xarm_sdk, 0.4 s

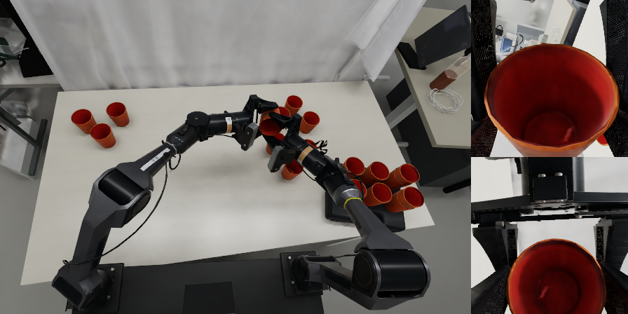R 382 -194 265, 81 54 -23, 33 -8 94, 67. L 417 -196 255, 25 -95 -16, -30 8 -95, 82. Camera -1 2 865, 43 -13 -90, -7 -99 11
right.set_servo_cartesian([381.7, -193.7, 265.1, 103.9, -13.9, 120.5])
right.set_gripper_position(575)
left.set_servo_cartesian([417.4, -195.8, 254.6, -99.6, -15.2, -162.5])
left.set_gripper_position(702)

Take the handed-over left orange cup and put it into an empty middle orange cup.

right.set_servo_cartesian([365.6, -290.4, 278.4, 105.8, -24.0, 96.8])
right.set_gripper_position(225)
left.set_servo_cartesian([417.6, -95.4, 242.6, -99.5, -27.1, -155.0])
left.set_gripper_position(711)
